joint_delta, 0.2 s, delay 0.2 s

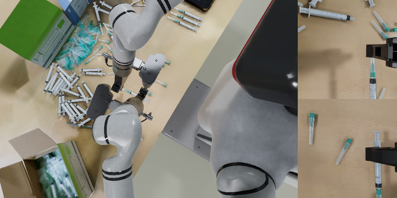R joints 85 116 -139 -47 -97 -60 55, 319 118 49, 1 31 -95, -9 95 31, 4. L joints -25 -95 120 111 125 85 -241, 234 110 53, 3 -32 -95, 8 -94 32, 18. Camera 182 154 754, 4 -8 -100, -85 -53 1

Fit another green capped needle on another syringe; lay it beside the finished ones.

R397383445311470497555496 L517554470596482579403499
